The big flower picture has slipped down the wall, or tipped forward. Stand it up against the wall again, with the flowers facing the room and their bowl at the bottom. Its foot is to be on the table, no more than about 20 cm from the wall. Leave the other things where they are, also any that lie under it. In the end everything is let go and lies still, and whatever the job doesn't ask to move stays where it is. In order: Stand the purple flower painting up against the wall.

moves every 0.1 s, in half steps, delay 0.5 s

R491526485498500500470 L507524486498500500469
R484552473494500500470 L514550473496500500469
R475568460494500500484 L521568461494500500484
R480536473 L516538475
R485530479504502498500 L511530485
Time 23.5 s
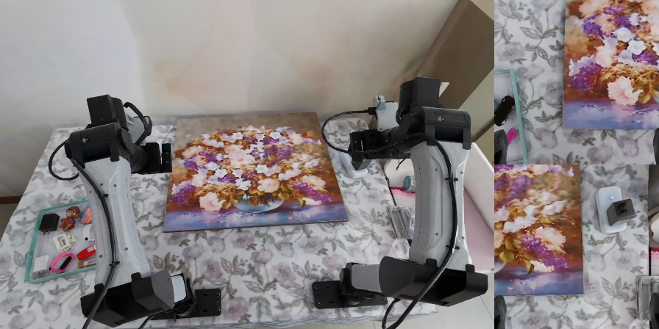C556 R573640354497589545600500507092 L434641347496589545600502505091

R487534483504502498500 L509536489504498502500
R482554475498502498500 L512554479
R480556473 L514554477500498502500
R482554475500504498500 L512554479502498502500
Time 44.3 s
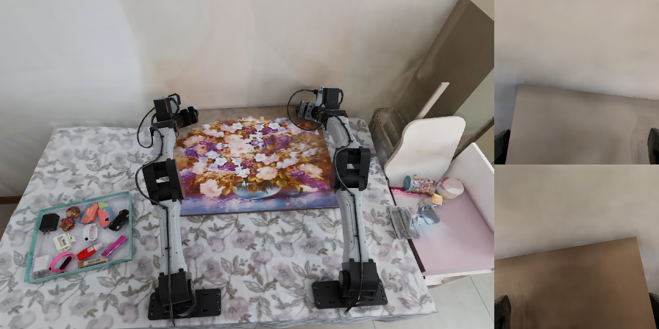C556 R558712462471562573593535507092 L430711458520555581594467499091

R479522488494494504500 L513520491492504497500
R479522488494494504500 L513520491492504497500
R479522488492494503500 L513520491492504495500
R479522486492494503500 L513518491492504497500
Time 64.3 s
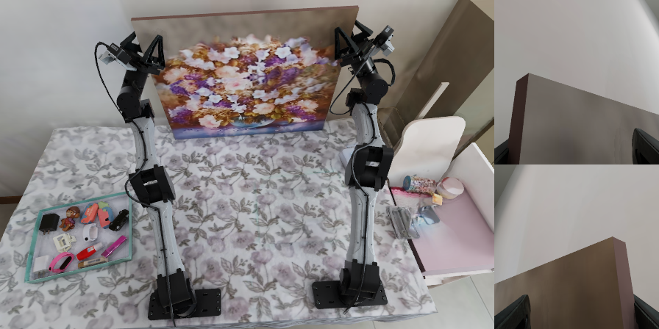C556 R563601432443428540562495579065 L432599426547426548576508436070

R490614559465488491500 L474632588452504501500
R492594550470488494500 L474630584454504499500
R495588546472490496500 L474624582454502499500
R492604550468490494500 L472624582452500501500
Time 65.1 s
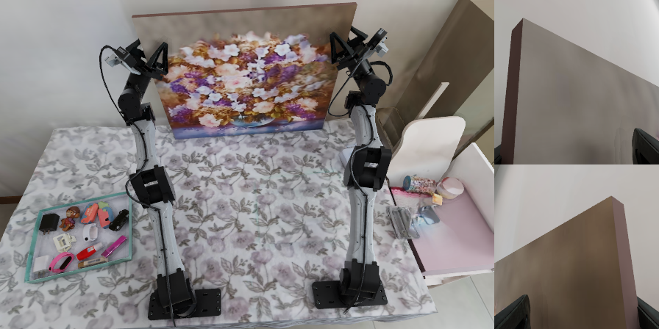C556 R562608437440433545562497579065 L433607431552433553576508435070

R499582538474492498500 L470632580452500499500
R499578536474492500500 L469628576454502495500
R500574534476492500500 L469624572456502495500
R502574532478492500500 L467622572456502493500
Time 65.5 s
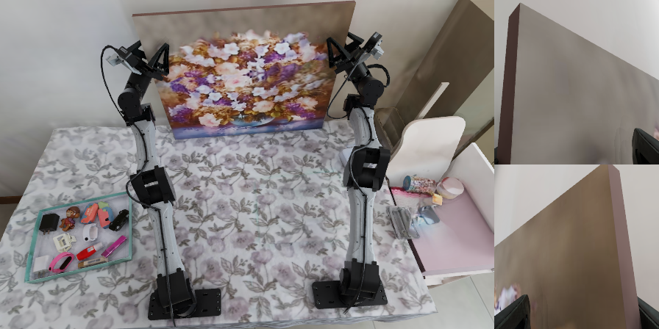C556 R562613440438438548562499579065 L433608432553435555576508436070

R501584538474492498500 L469630576452500495500
R502578534476494500500 L467626574454500495500
R502566530478494500500 L467620570456500493500
R499570536476496498500 L468644582450498496500
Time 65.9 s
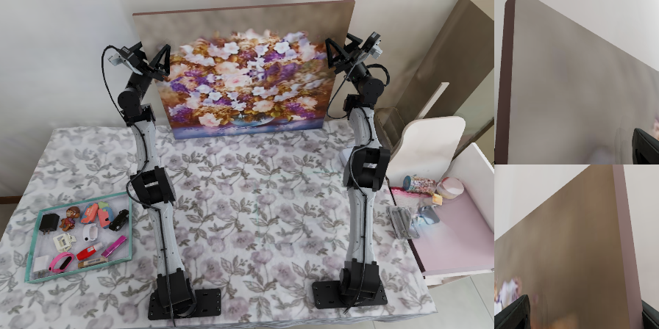C556 R561615441437440549562500579065 L433611434554438557576508436070

R498546524484498497500 L466642580450498496500
R500540522486498499500 L466638578452500495500
R501534516490498499500 L467628570456500493500
R502548524486500497500 L464642578450498494500
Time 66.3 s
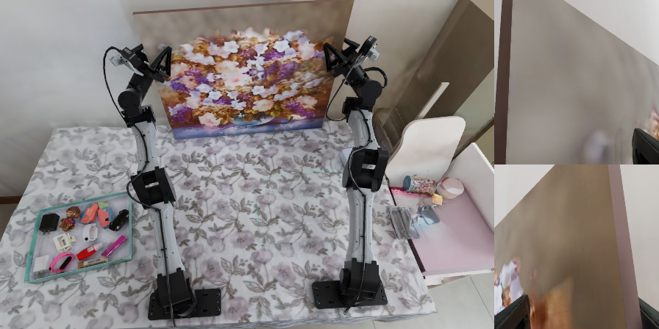C556 R561622444436444553561505579065 L433613435555440558576507436070

R502550526484502497500 L465628572452496497500
R502544522486502497500 L465624568454496495500
R504552528484502497500 L463634570452494495500
R503526518490502499500 L463628566456496493500
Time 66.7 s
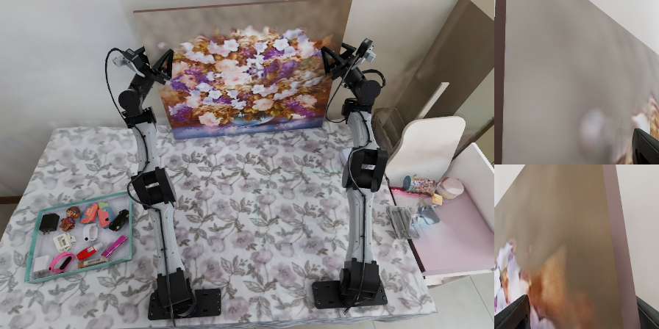C556 R560626447435448555560509579066 L434619439557445562576505435070

R503526518490502499500 L461636567454494495500
R505526516492504501500 L461630565454496493500
R507530517492504499500 L462618559456494493500
R507532517490504499500 L462620559456494493500
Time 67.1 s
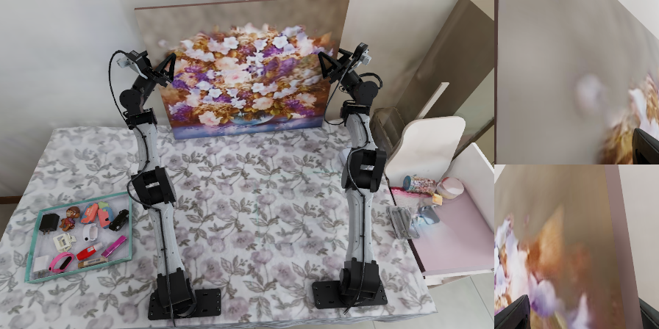C556 R560633450433454558561512579066 L434622441557450565576504435070

R507534519490504499500 L460624559456494493500
R509534519490504499500 L460626559454494493500
R509522515492504501500 L460628559454494493500
R509522515492504501500 L460630559454492493500
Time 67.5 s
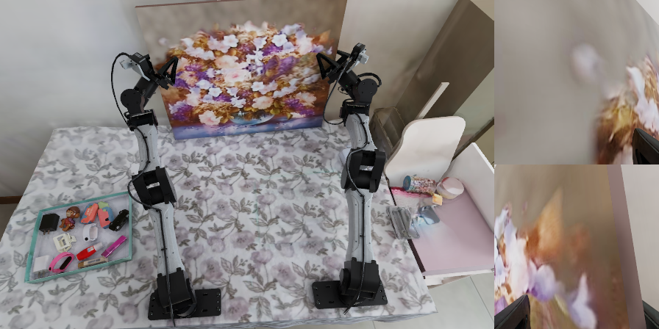C556 R560635452433457560561514578066 L434627443558454567577503436070

R511520511494504502500 L460626555456494493500
R511516509 L460624553457494491500
R513518509496504500500 L458626553457494491500
R517520511494504500500 L454630553457494491500
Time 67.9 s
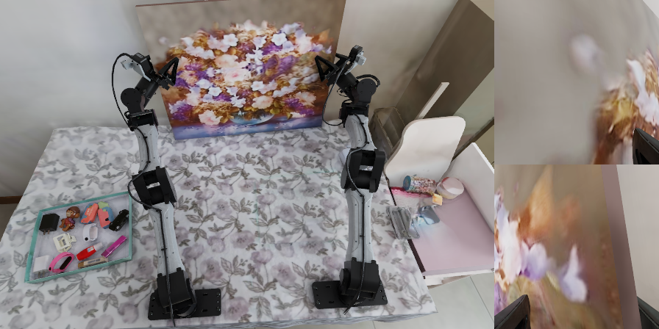C556 R559639454433461563562517577066 L434629445558456569577503437070

R517518509496504500500 L454626551457494491500
R518514507 L454624549459494491500
R518512505 L455622547459494491500
R518508505 L455620545461494491500
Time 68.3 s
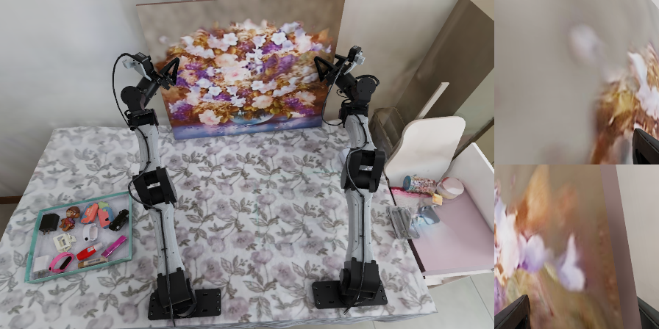C556 R559641455433463564562519576066 L434630447557458571578501438070

R518506503 L455616545461494489500
R518504503502506502500 L455614543463494489500
R518502503502506504500 L455608541465494489500
R518500501502506504500 L457596537467494490500
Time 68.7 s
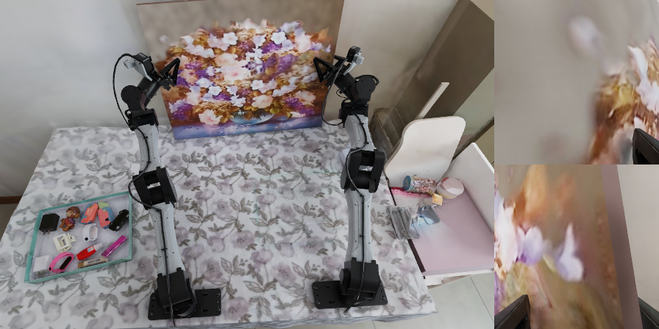C556 R559642456432465565562520576066 L434631447557460572578501438070

R516490497504504502500 L458568529475492490500
R516486495506504502500 L461522515487490491500
R515474493508504501500 L467492508494490494500
R514474495508504501500 L469490508494490494500
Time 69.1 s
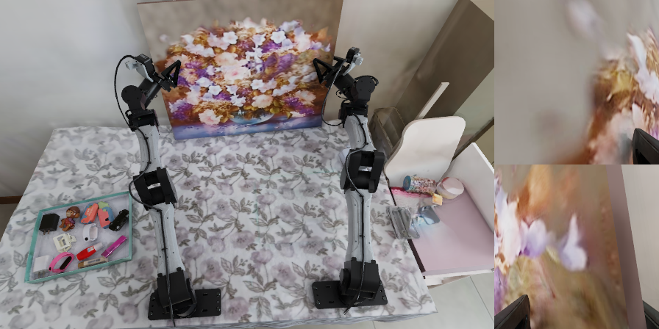C556 R559644456432466565562521576066 L434637449558464573577498437070

R514476495506504500500 L471490508496490494500
R514478497506504500500 L473488506496490494500
R512482497 L476486504498490496500
R512484499 L476482502500492496500
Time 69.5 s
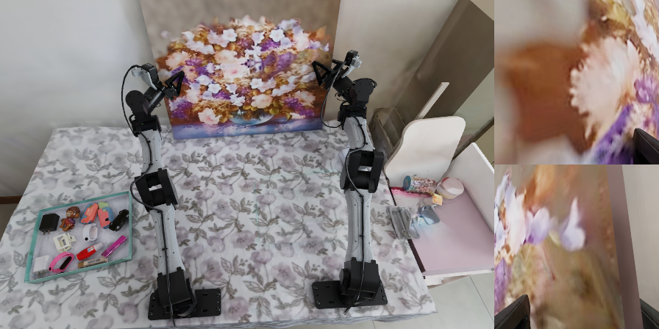C556 R559646457432466565562522575066 L434648452559470575576490436070

R512488501 L478482500504492498500
R510490501 L480482499504492498500
R508494503 L482482499504492498500
R504502504 L482482499504492498500
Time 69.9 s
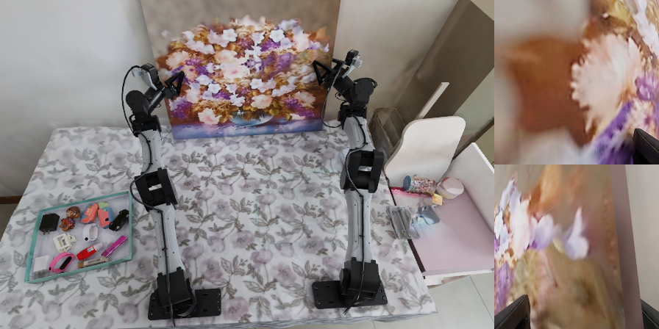C556 R559644456432465565562521576066 L433648453559472576576487436070

R502502502 L488488499506494498500
R502506502 L502494498
R502510504 L506496498
L506496498
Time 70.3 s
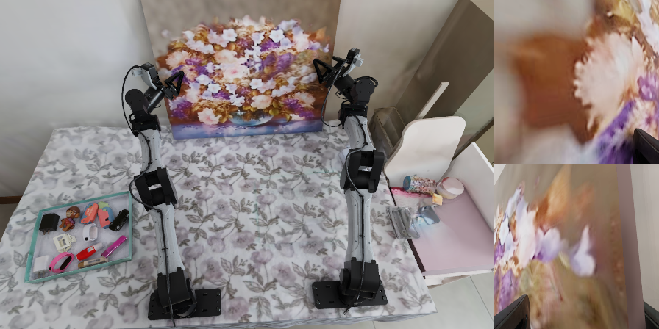C556 R559642456433464565562519576066 L431647453557473578577486438070

L506498496
L506498496
L508498499
L510500499
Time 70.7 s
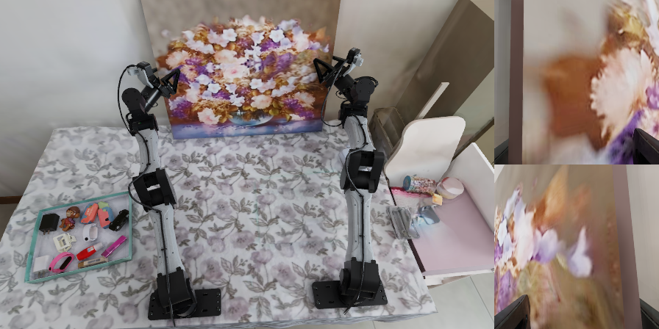C556 R559643456433464565562520575066 L430647453555472578578486440070

L510502499
L510500499498506502500
R500504500 L512502499496506502500
R500506500 L510500499496506502500
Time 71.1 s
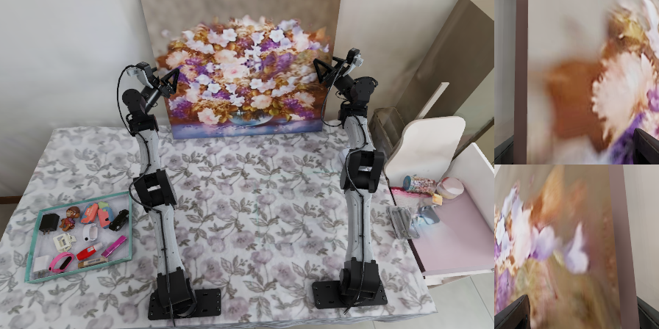C556 R559643456433465565562521575066 L429646453554470579580487441070

R500506502 L510500499496506502500
R500506500 L510500499496506502500
L510500499496506502500
L510500499
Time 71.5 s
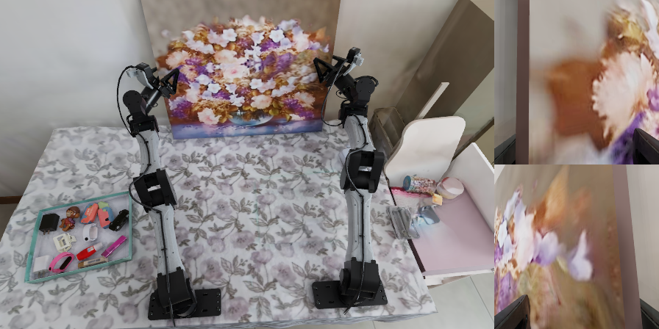C556 R559642456433464565562520575066 L429647453553468579580488441070

R500494498 L510500499
R498486496 L508498499
R500486496 L504498498
R500486496 L502498498
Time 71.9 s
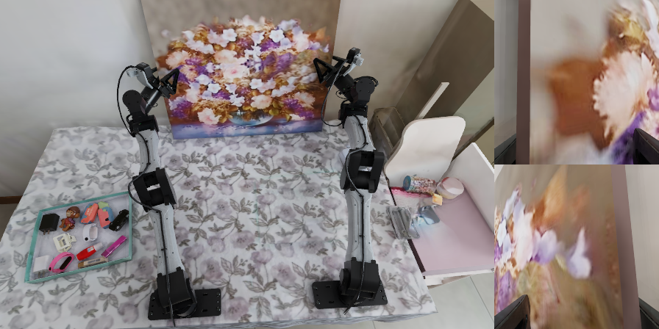C556 R559644456433465566562522575066 L429647453554470578579487440070

R498486496 L502496498
R500490496 L502496498
R500496498 L502496498
R500496498 L500494498
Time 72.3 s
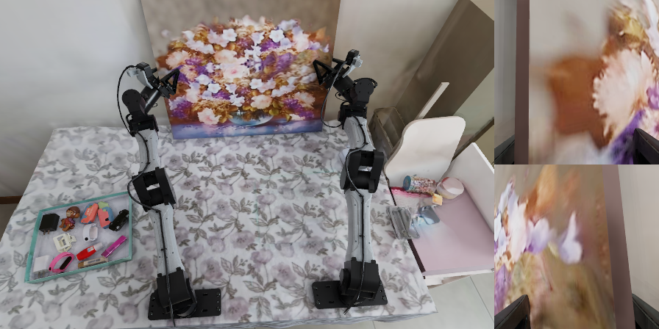C556 R559645457433465566562522575066 L429647453555471578579486440070

L500494498
L498494498
L500494498
R508498501496500500533 L492494497502498502528
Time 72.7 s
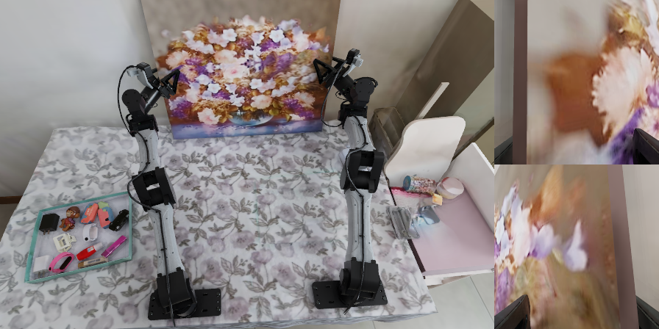C556 R559644456433465565562521575066 L429647453555471578578486439070

R514500501494498498533 L486494495500498502528
R530498494492496495518 L473490484500502504515
R547490485492494493500 L462486473499504508500
R558496480492494493500 L446498468497506508500
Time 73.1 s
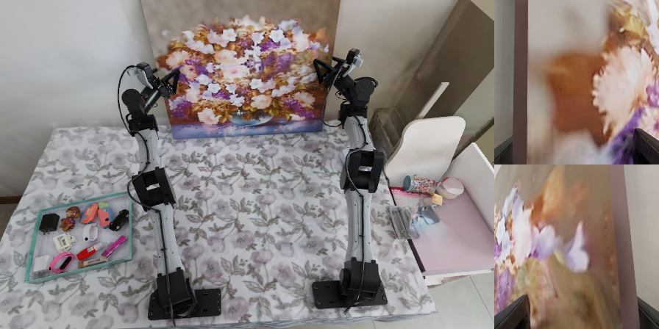C556 R559643456433464565562520575066 L429647453556471578578486439070

R554492476492492493500 L442498464498506506500
R540486473494490494500 L452504467498508506500
R518482475498488494500 L472504474500508504500
R508482476498488496500 L483510481498510502500
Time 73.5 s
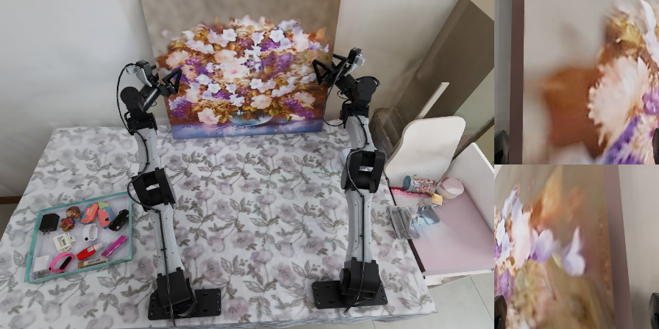C556 R563643456432466565563520575098 L429645452557473578577486438097

R503484480498490496500 L489506481500508502500
R507488482498492496500 L487502481502506502500
R511488483498494496500 L483490479504504504500
R515486483498494496500 L479498480
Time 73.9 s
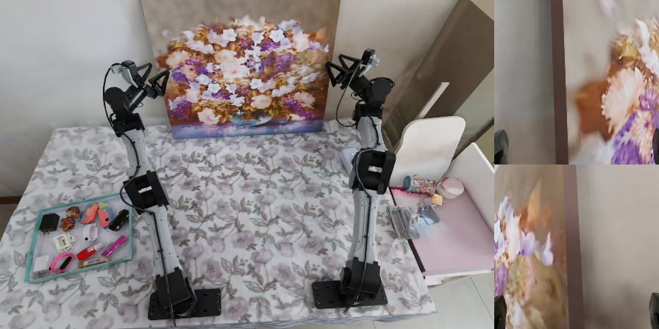C556 R572643453431470565562521576098 L419643447559476577577487437097

R515484483498494496500 L479504482502504502500
R513484483498494496500 L481502483
R507482484 L485502487
R501480486 L491502491
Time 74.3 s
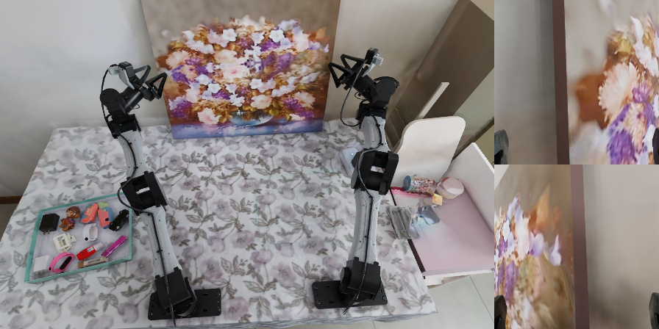C556 R574643451429471564560521577098 L418643445562477575575487435097

R497482490 L494502494
R497484492 L494502494
R496488494 L494502494
R496490494 L494502494
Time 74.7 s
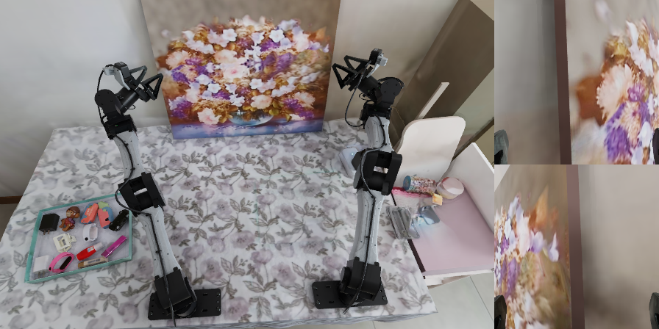C556 R576643450428472563560522577098 L416643443562478575574486434097

R498490494 L494502496
R500490496 L494504498
R500496498 L496506500
L498510502
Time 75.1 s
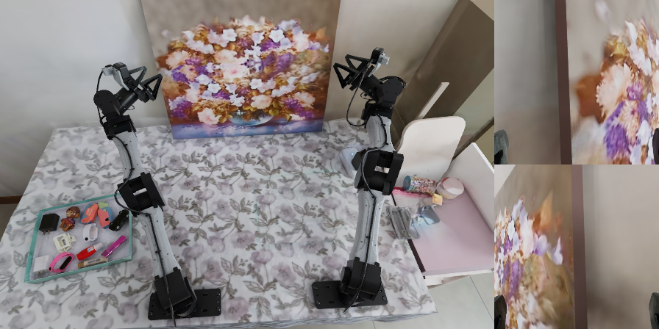C556 R576642450427472563559521578098 L416643443563478575574486434097

R502504502 L500512504
R504504502 L500512504
R502504502 L498512504
L500510504
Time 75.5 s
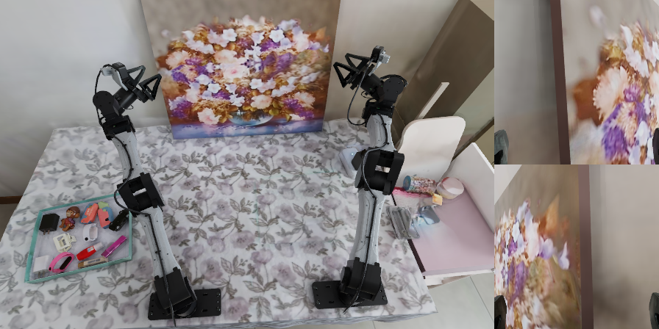C556 R575640449426472562558520579098 L416641442563476574574489434097

L500508502
L500506502
L500504502
hold
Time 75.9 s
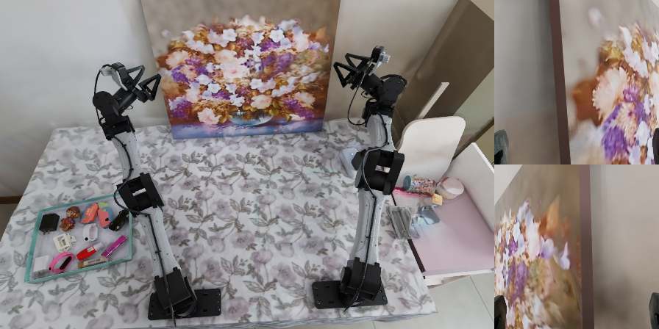C556 R576640449426473562558520579098 L415642442563476574574489434097

L500492500
L500492500
L502492498
L502480494
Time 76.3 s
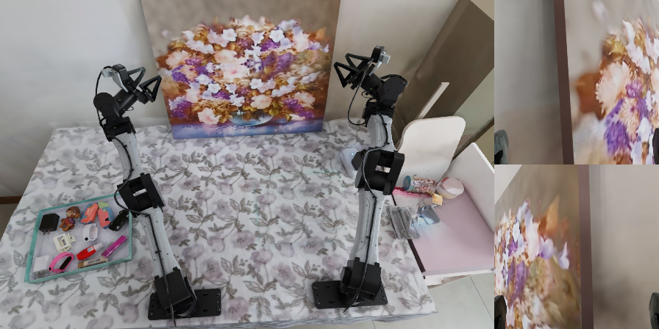C556 R576640449426473562558520579098 L415644443563477574574488434097

L504478494
L502484496
L502486496
L502486496
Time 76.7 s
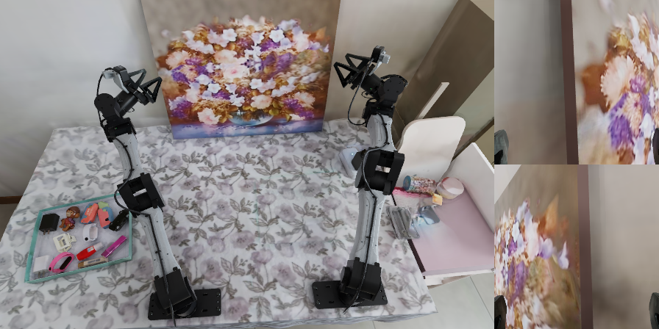C556 R576640449426473562558521579098 L415646443563478575574486434097

L502486496
L502486496
L502486496
L502486496
L502488496
L502490498
L500494500
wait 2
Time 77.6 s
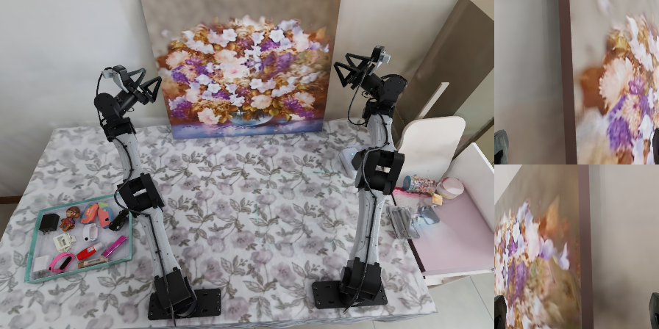C556 R576640449426473562558520579098 L415645443563477574574487434097

hold
L500508502
L500508502
L500506502
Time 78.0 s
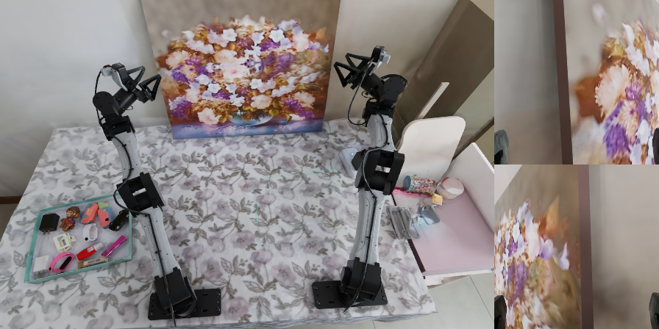C556 R576640449426473562558520579098 L415642442563477574574488434097

done
